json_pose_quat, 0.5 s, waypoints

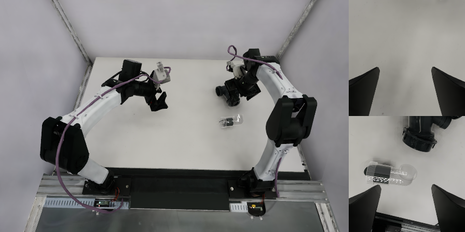R 382 -281 125, 19 9 -98, 41 -91 -1, 80. L 345 77 185, 29 -79 -54, -94 -35 1, 84. Camera -120 20 846, 49 1 -87, 2 -100 0
{"right": {"position": [0.382, -0.281, 0.125], "rotation": [0.026, -0.972, -0.207, -0.105], "gripper": 0.080}, "left": {"position": [0.345, 0.077, 0.185], "rotation": [0.278, 0.722, -0.500, 0.390], "gripper": 0.084}}

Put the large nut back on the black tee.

{"right": {"position": [0.452, -0.299, 0.135], "rotation": [0.073, -0.959, 0.254, -0.100]}, "left": {"position": [0.407, -0.022, 0.165], "rotation": [0.307, 0.705, -0.466, 0.439]}}
